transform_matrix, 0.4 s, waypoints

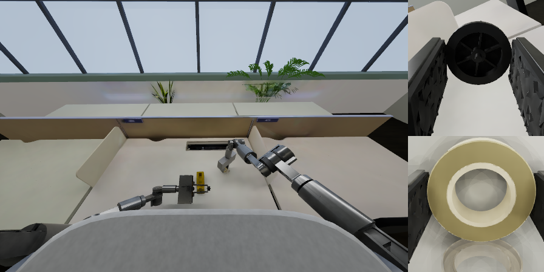R 594 -183 15, -1 0 -100, 64 -77 -1, 48. L 373 -13 152, 1 -100 0, -92 -1 -39, 30. Base. Camera 59 0 903, 74 0 -68, 0 -100 0
right matrix: 0.768 0.640 -0.011 0.594 0.640 -0.768 0.004 -0.183 -0.006 -0.010 -1.000 0.015; gripper: 0.048
left matrix: -0.392 -0.920 0.008 0.373 0.000 -0.009 -1.000 -0.013 0.920 -0.392 0.003 0.152; gripper: 0.030
base: 0.000 0.000 0.000

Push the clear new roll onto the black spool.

right matrix: 0.769 0.639 -0.011 0.603 0.639 -0.769 0.003 -0.170 -0.007 -0.010 -1.000 0.040; gripper: 0.037
left matrix: -0.391 -0.920 0.009 0.370 -0.001 -0.009 -1.000 -0.015 0.920 -0.391 0.002 0.153; gripper: 0.025
